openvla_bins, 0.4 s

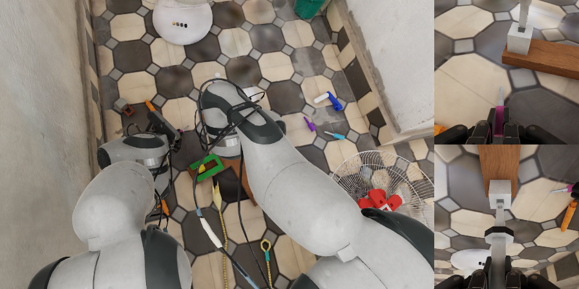R -7 -151 912, -41 -36 84, -86 46 -22, 19. L -144 -42 1011, 44 -24 86, 70 69 -17, 13. Camera 1003, 8 -29 -95

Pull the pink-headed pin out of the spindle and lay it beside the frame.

127 129 132 128 128 128 0 128 128 128 128 128 128 0
